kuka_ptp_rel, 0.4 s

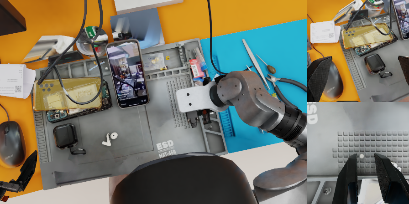R joints -22 -49 31 -33 -4 48 65, 188 -85 31, 1 50 -87, 100 -2 0, 20. L joints 22 39 72 -48 -19 71 -81, 162 273 173, 74 -33 -59, -38 -92 4, 82. Camera 104 18 698, 17 -4 -98, -21 -98 0

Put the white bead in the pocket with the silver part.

R: PTP_REL {A1 0.62, A2 0.50, A3 0.67, A4 1.46, A5 -0.48, A6 -1.58, A7 -0.88}
R: GRIP(18.8)
